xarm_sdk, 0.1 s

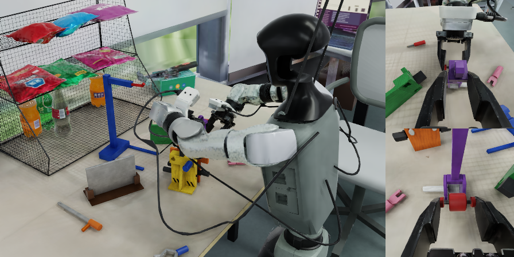R 316 -168 42, 18 77 -62, 98 -21 2, 45. L 324 -112 117, -16 -84 -52, -98 18 0, 24. Camera -261 819 710, 48 -73 -49, -84 -55 0
right.set_servo_cartesian([315.9, -168.0, 42.1, 178.4, -51.9, 79.1])
right.set_gripper_position(462)
left.set_servo_cartesian([324.2, -111.5, 117.0, 179.6, -58.7, -100.3])
left.set_gripper_position(246)

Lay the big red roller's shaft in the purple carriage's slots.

right.set_servo_cartesian([315.0, -162.2, 35.2, 179.3, -51.6, 78.9])
right.set_gripper_position(0)
left.set_servo_cartesian([323.5, -112.6, 118.8, 180.5, -59.2, -101.3])
left.set_gripper_position(0)
